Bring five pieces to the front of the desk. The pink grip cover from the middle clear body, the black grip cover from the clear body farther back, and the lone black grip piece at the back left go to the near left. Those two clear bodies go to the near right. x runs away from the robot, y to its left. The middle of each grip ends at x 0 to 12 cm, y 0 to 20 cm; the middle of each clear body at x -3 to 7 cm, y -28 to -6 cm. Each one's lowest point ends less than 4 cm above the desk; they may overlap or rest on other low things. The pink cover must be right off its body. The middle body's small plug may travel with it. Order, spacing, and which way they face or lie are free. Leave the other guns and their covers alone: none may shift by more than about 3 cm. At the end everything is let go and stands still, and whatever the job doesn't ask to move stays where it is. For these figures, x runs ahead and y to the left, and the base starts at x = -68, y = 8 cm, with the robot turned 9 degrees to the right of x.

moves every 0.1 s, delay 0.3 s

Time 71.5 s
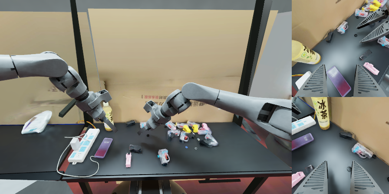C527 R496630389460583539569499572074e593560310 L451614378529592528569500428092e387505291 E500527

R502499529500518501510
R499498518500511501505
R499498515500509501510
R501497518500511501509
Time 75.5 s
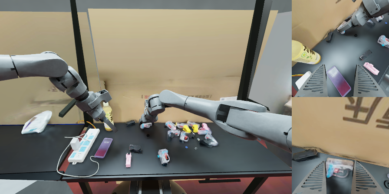C527 R500643421486582555597500524082e569564315 L451614378529592528569500428092e387505291 E500527

R501495498
R502486497
R502474494
R503467491
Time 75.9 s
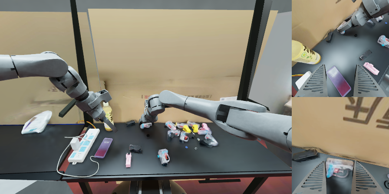C527 R500643421486582555597500524082e569563316 L451614378529592528569500428092e387505291 E500527

R503472491
R503479493
R502488496e509491503
R501495500e506493503
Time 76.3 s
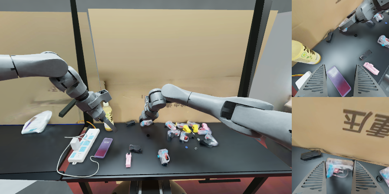C527 R500634417486582555597500524082e573561316 L451614378529592528569500428092e387505291 E500527

R501496503
R500498501
hold
hold
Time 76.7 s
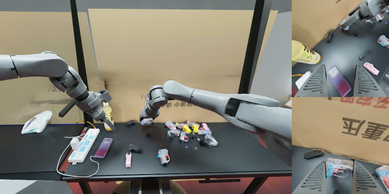C527 R501630416486583555597500524082e575559317 L451614378529592528569500428092e387505291 E500527

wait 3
R504500494500496500490
R509500488500493500490
R519502481500488499490
R525503475500484498490
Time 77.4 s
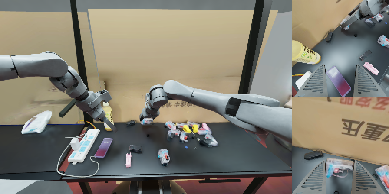C527 R501629416485582555597501525082e577559317 L451614378529592528569500428092e387505291 E500527

R530505471500483498490
R530504472500483499490
R523504482500490498490
R523503482500490498490 L502502504501497500500
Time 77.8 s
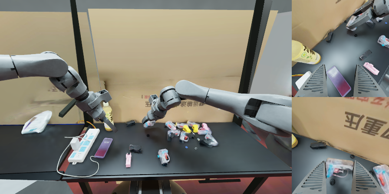C527 R506629407474582551590501543082e590557313 L451614378529592528569500428092e387505291 E500527

R522502475500484499490 L504503508501493500500e504496505
R522503482500489498490 L504502506501495499500e504495505
R523503482500490498490 L506499514503492500500
R523503475500485499490 L510502519503487499500
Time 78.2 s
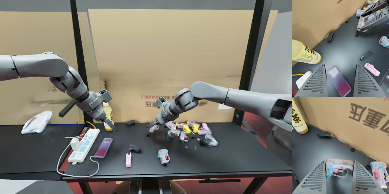C527 R513629398465582546580501560082e603555307 L452615379528592529571500430092e387505291 E500527

R521503482500490499490 L507505512502491500500
R521501483500490499490 L507506513502490500500
R522501476500485500490 L511507517503485499500
R519500484500490499490 L508506513502489499500
